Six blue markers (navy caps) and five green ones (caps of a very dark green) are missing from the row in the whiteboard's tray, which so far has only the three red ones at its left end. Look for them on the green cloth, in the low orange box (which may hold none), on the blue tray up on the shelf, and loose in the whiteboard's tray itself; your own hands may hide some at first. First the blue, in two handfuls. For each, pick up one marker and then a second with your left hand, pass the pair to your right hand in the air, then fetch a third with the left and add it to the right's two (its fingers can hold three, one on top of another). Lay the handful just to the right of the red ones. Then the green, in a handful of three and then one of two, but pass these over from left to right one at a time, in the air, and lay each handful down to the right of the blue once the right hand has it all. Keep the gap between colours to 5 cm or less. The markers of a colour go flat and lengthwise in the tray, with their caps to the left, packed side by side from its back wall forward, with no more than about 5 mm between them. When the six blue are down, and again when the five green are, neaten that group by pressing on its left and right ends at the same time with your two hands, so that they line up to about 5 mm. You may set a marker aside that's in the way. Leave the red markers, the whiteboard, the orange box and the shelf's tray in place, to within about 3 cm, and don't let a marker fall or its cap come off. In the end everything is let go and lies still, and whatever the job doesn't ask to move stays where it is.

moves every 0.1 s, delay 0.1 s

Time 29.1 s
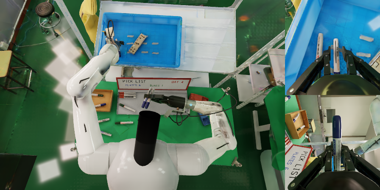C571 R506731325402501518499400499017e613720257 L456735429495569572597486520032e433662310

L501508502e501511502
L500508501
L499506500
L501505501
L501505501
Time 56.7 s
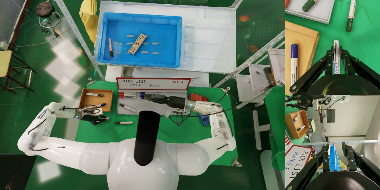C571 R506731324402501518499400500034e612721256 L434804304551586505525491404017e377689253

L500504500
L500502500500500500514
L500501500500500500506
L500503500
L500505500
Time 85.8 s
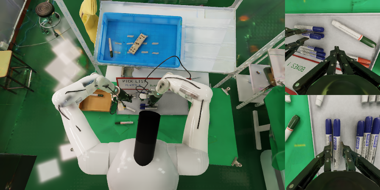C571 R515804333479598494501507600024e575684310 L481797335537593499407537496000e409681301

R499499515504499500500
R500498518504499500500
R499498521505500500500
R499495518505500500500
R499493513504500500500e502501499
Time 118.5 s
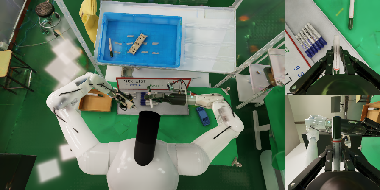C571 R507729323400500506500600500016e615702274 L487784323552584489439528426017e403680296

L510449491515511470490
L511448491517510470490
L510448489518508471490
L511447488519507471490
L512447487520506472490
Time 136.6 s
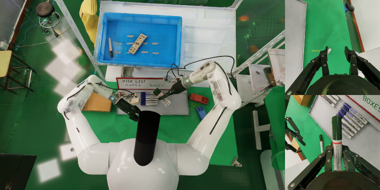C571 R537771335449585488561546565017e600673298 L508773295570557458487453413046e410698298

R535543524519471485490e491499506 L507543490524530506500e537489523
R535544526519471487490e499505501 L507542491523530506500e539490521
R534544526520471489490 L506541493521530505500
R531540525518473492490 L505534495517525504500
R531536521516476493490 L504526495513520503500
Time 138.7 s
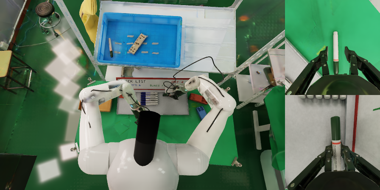C571 R562808354480597511500488599021e601684297 L511801289533586460433491426046e433695310

hold
hold
hold
R499497500
R499495500
R499491500
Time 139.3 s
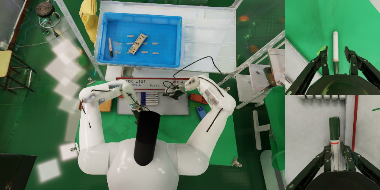C571 R562807354480597511500488599024e601683297 L511801289533586460433491426046e433695310

R500489499
R502492496
R502496493
R503499490498500500500
R502499490
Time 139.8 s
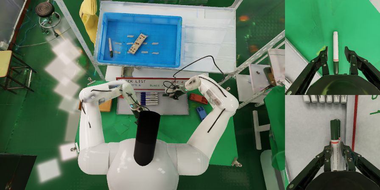C571 R562804352479597511500489599024e602681296 L511801289533586460433491426046e433695310

R501499488
R501499488498500500500
R503499489
R501499489
R501500486498500500500
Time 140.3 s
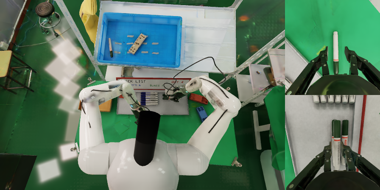C571 R561804345479597508500492600024e604680295 L511801289533586460433491426046e433695310

R502499486
R502498482497501500500
R502499480497500500500
R502499484
R502499488498500500500
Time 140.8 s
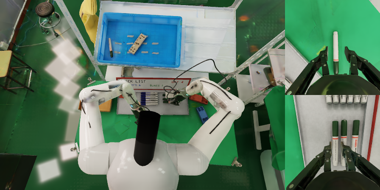C571 R561803337479598504500496600024e607679293 L511801289533586460433491426046e433695310

R502499495
R501500498
hold
hold
R501499499500500500477
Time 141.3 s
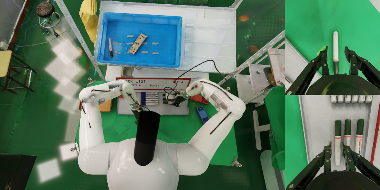C571 R562803336479598503500497600024e607679292 L511801289533586460433491426046e433695310

R501499498500500500477
R501502493498501500487
R501504488496501500500
R500509492497500499500
R499514498
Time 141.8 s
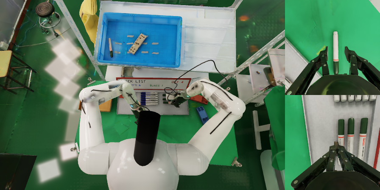C571 R562805333479598500500500600000e607679292 L511801289533586460433491426046e433695310

R499511506
R501505511
R499501514
R498500515
R498500515
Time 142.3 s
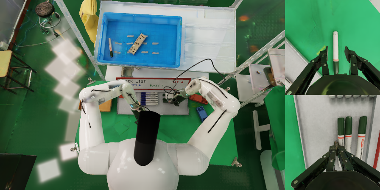C571 R563808338480598500500500600000e603682295 L511801289533586460433491426046e433695310

R497500515
R497500511
R497500509
R498500505
R498500503
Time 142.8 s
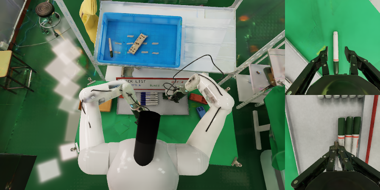C571 R563808344480598500500500600000e599683299 L511801289533586460433491426046e433695310

R498500500
R498500499
R498500498
R499500498
R501494496
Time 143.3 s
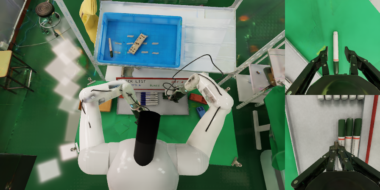C571 R562808344479598499500501600000e599683299 L511801289533586460433491426046e433695310

R502488494
R502483495
R502482496
R502489498
R502497499
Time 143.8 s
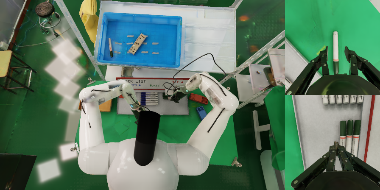C571 R561801342479598500500500600000e601679297 L511801289533586460433491426046e433695310

hold
hold
hold
L503503498500500500486
L505505495500500500486
L509508490500500500490
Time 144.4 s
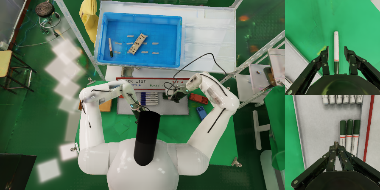C571 R562801342479598500500500600000e601679297 L512801289533586460433492426039e434696310

L511512486
L510514488499500500495
L506516491499500500495
L502516495
L500514496
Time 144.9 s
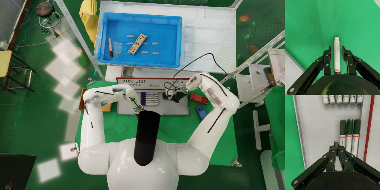C571 R562801342480598500500500600000e602679297 L516807284533586460433491427029e437700310

L499509499
L500506499
L500503499500499500472
L500502498500500500472
L499501499499500501483e500506498
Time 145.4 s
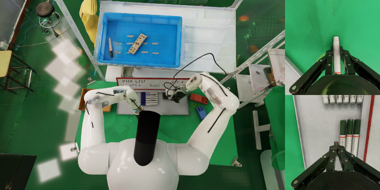C571 R562801342480598500500500600000e602679297 L516811284533586460433492426017e437702309

L499501499499500501485e500506498
L499501498500500500485
L499501498500499500485
hold
hold
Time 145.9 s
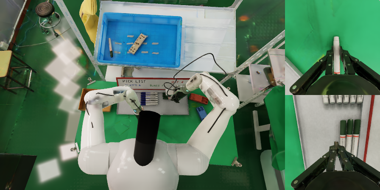C571 R562801342480598500500500600000e602679297 L516811283533586460433491426016e437703309

hold
hold
hold
R495494500502497504500 L499495501
R491489500504494507500 L499489501499499500490
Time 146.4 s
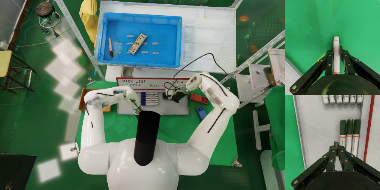C571 R562801341479598500499500600000e603679296 L516811283533586460433491426016e436703308

R481477501509489514533 L498477505496493499490
R473468500513485519533 L498468508493487498490
R470459498516483522527 L492464513488478497490
R465454497519482524509 L489462515484472496490
R462450495522483524500 L486462520482468495490
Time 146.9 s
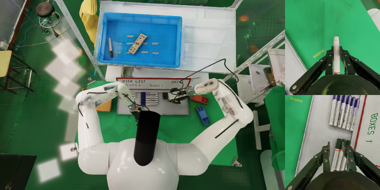C571 R550786340450586510474475593033e616681282 L513798287544579458452481414016e426700306

R462450492523483523500 L488461521481467494490
R461448492524484522500 L488460526480467493490
R460447492525485522500 L489457529480468492490
R460447490526486522500 L490454533479468491490
R460447489527488522500 L491452535479469490490
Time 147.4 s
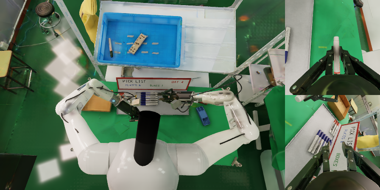C571 R530761334417552519467426559034e623691266 L507778300574559468500452412016e404700294

R459448487528490521500 L491450538478470489490
R458448485528491521500 L491449540477471488490
R463453486525492519500 L490450543477473486490
R468459489521494516500 L489452544477474485490
R479472493514497511500e487525501 L492454542476477483490
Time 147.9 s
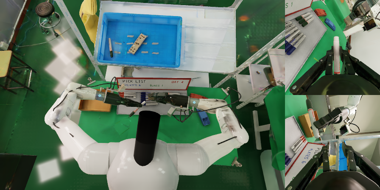C571 R511737327402511518491401511034e620705262 L502753321594532494525418448016e394701283

R487483496508498507500e490518500 L496455540475479481490
R495493500504500503500 L504460533476484482490
R498497501 L509464527477488483490
L511473519484493487490
R500498503 L510481511490496490490
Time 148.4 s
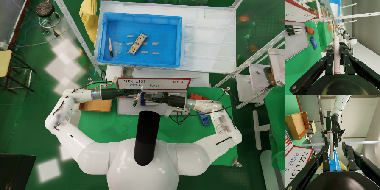C571 R506731325401501516499400500034e616712262 L501735337599506515507400494016e392706278

R500498503 L506489506495498495490
R500498502 L502495503
R500499502 L501496502
R500499501 L500497502
L500497502
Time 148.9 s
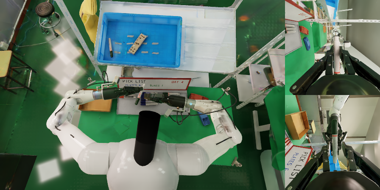C571 R506731325401501516499400500034e616712262 L503732339599501517501400501016e393707278

L500497502
L500497502
L500498502
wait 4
R501500500500500500496 L506499497
L511498495
L517499492
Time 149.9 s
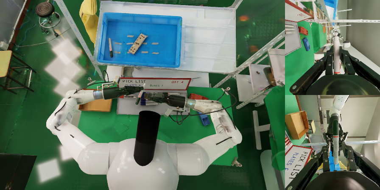C571 R506731325401501516499400500032e616712262 L505730339599501517500400501016e393707277

L522501491
L522502490
L519502491
L512502495
L507501497
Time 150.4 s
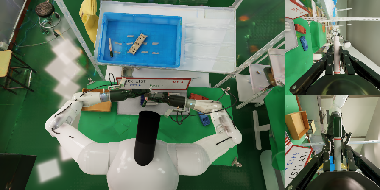C571 R506731325401501516499400500031e616712262 L515730335599501517500400501016e392708275

R500500500500500500470 L502502499
R500500500500500500470 L501502498
R500501500500500500481
R500502500500500499485
R499502500500500500485
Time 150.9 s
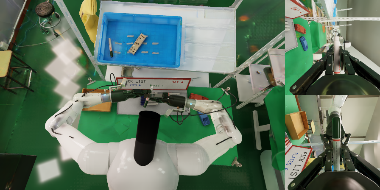C571 R506730325401500516500400500017e616712262 L516730334599501517501400501016e392708275

R500501500500500500485
R500501500
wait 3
L500500500500500500532
L500500500500500500532
L500500500500500500526
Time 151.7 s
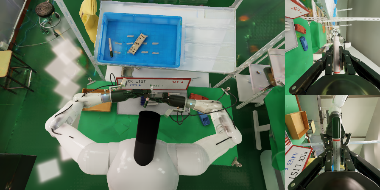C571 R506731326401501517499400500017e616712262 L516731334599501517501400501038e392708275

L500500500500500500509
hold
hold
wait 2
L497500501
L495500502
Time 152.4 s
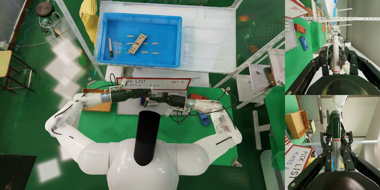C571 R506731326401501517499400500016e616712262 L516731334599501517500400501047e392708275

L487500507
L480499509
L473498514501500502500
L469497516
L467494524503500508500
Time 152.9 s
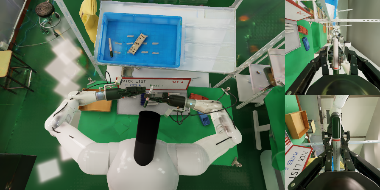C571 R506731325401500517499400500016e616712262 L506730339598502517502400501047e392705277

L468492528504499514500
L467484541507497521500
L467485547507495525500
L467480553510493527500
L467481552511492528500
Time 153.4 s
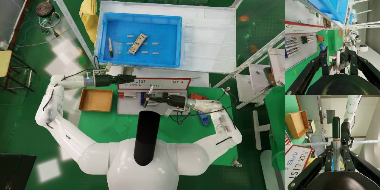C571 R506731325401500517499400500016e616712262 L490726357592531523533406495047e391686283

L466481553511491529500
L466482552511490529500
L465487552511489530500
L464492552511489531500
L466500552510488531500
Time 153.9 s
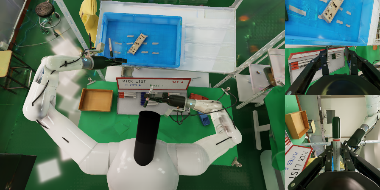C571 R506731325401500517499400500016e616712262 L471719383559566546577436493047e396659287

L467506552509487531500
L468514550509488531500e545474523
L469517549510489530500e551484527
L472520542509491527500
L475520536508492524500
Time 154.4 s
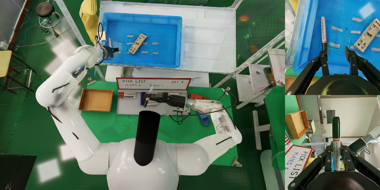C571 R506731325401500517499400500016e616712262 L452725408507576565598483510047e416644297

L483513526506495518500
L490509517504497512500
L495502509503498506500e509508507
L499501502e501507503
hold
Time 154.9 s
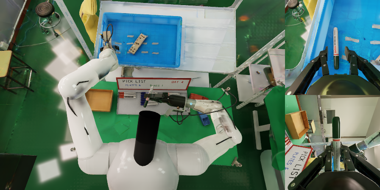C571 R506731325401500517499400500016e616712262 L446731417485569570598505517047e431646304

hold
hold
hold
L499501506500500499485
L498502511500500499485
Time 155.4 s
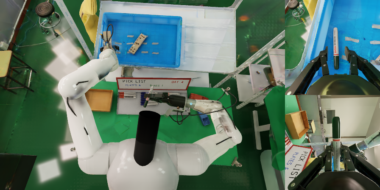C571 R506731325401500517499400500016e616712262 L445731418485569570598505517045e431647305

L498504518500500500489
L499505523
L500508523500499499500
L499510520
L501513513e507520508
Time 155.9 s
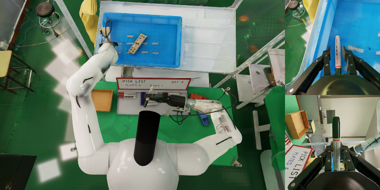C571 R506731325401500517499400500016e616712262 L443733427484569570598505518033e435653308

L501515507e501518506
L500513502
L498507501
L500501502501500500468
L500501501500500500468
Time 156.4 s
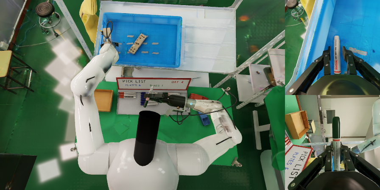C571 R506731325401500517499400500016e616712262 L443738430484569570598504518027e437659311

L499501500500500500480
L500501500500500500485
L501500500500501500485
L501500500500501500485
hold
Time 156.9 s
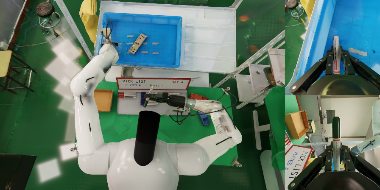C571 R506731325401500517499400500016e616712262 L443738430484569571598504518017e436659311

hold
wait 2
L501495499
L501490498
L502478496
L503468495500500498490
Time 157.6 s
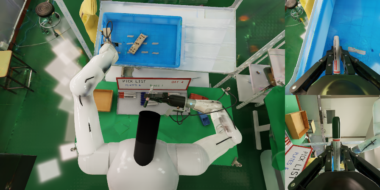C571 R506731325401500517499400500016e616712262 L443737429485570570598504518017e435657310

L511462488499503492490
L516460481498506486490
L521466470497509478490
L526473462496511473490
L526485454494512470490
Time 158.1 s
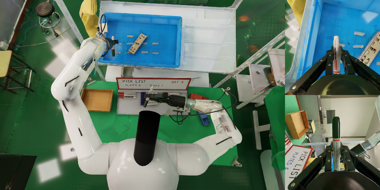C571 R506731325401500517499400500016e616712262 L454721418511573567598481505017e422651302

L529491451494512469490e445534476
L529501448494511469490e451544477
L528506447494511471490
L528506447494510473490
L530505448494510473490
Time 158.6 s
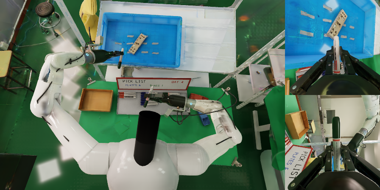C571 R506731325401500517499400500016e616712262 L471719392561560552574434489017e397668290

L530507448493509475490
L529510449492508476490
L529511448493507476490
L527515448492506477490
L526517449491505478490
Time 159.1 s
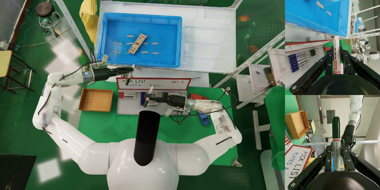C571 R506731325401500517499400500016e616712262 L489724362590528533533406489017e388692278

L527516449491504479490
L525515454492503482490
L523513461493502485490
L517508474495501489490
L512506481496500493490
